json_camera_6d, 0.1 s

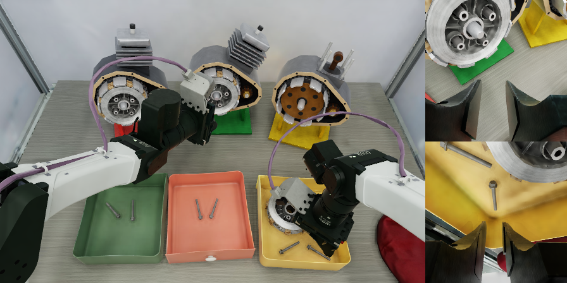R 248 220 648, -6 64 76, 58 -60 55, 19. L -10 -51 732, 56 -42 72, 81 45 -38, 31. Camera 709, 0 -60 -80
{"right": {"position": [0.248, 0.220, 0.648], "rotation": [-0.810, -0.478, 0.339, 0.583, -0.599, 0.549], "gripper": 0.019}, "left": {"position": [-0.010, -0.051, 0.732], "rotation": [0.163, -0.792, -0.588, 0.813, 0.446, -0.376], "gripper": 0.031}}

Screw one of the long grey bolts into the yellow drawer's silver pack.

{"right": {"position": [0.246, 0.231, 0.653], "rotation": [-0.832, -0.446, 0.331, 0.552, -0.602, 0.576], "gripper": 0.018}, "left": {"position": [-0.009, -0.042, 0.720], "rotation": [0.168, -0.794, -0.584, 0.786, 0.465, -0.407], "gripper": 0.031}}
